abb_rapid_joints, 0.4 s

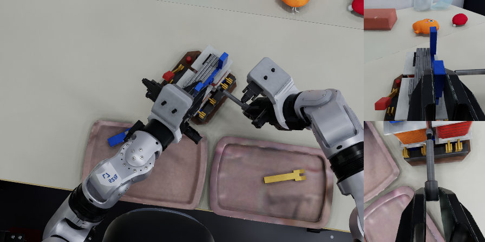R joints -93 -65 77 13 72 50 40, 329 -103 90, 15 57 -81, 82 -53 -22, 14. L joints -34 12 -22 -28 -26 53 16, 346 -12 117, 84 -49 -24, -50 -86 1, 9. Camera 84 -18 916, 24 3 -97, 14 -99 0
T_ROB_R: MoveAbsJ [-93.1,-65.1,76.7,12.8,72.2,49.7,40.2], vmax, fine, tool0;
T_ROB_R: g_MoveTo 13.5;
T_ROB_L: MoveAbsJ [-34.2,12.1,-21.6,-28.0,-26.2,52.6,15.7], vmax, fine, tool0;
T_ROB_L: g_MoveTo 9.0;

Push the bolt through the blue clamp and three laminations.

T_ROB_R: MoveAbsJ [-93.8,-64.7,76.2,12.9,72.2,49.9,39.9], vmax, fine, tool0;
T_ROB_R: g_MoveTo 0.0;
T_ROB_L: g_MoveTo 0.0;
